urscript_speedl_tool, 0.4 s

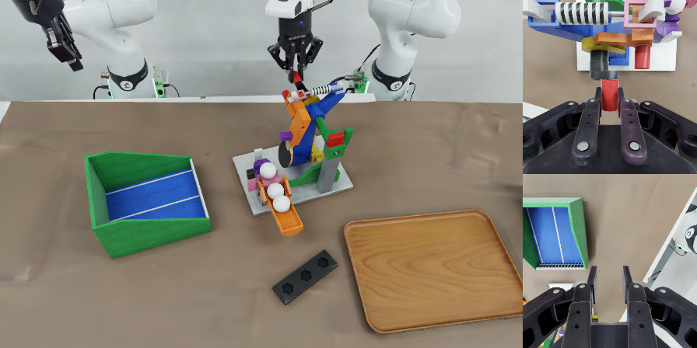R -366 556 673, 13 99 4, -32 0 95, 29. L 100 685 783, 9 96 -25, -95 1 -32, 21. Camera 896, 2 82 58, 100 -2 0

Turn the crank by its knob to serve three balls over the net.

speedl(in_tool([0.000, 0.000, 0.000, 0.00, 0.00, 0.00]), a=5) # right
rq_move(172) # right
speedl(in_tool([-0.002, -0.059, 0.009, 0.00, 0.00, 0.00]), a=5) # left
rq_move(255) # left
